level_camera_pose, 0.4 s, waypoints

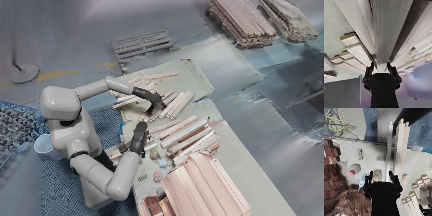R -148 1096 410, -12 99 -6, -45 0 89, 61. L 4 1184 870, 22 86 45, -66 -21 72, 50. Camera 1238, -1 82 57, 100 1 0
R463774352488599494455500589061 L501796468522586545434479572050

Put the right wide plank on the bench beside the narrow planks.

R463774352487599494455500589062 L500796467525592529433495574050
